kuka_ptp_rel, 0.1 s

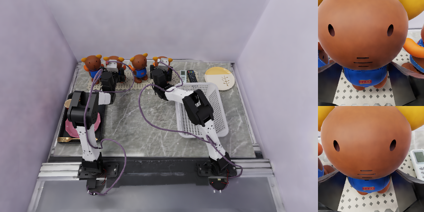R joints 34 138 98 26 41 9, 582 -30 105, 98 -12 -17, -12 -99 -1, 81. L joints -7 118 62 50 -6 3, 568 260 120, 99 -1 -10, -1 -100 -6, 81. Camera -171 12 948, 51 -2 -86, -2 -100 2

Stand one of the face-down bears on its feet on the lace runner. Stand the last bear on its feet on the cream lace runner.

R: PTP_REL {A1 0.01, A2 0.03, A3 0.08, A4 -0.11, A5 0.09, A6 -0.17}
R: GRIP(40.3)
L: PTP_REL {A1 0.05, A2 0.09, A3 0.14, A4 -0.06, A5 0.05, A6 0.00}
L: GRIP(40.4)
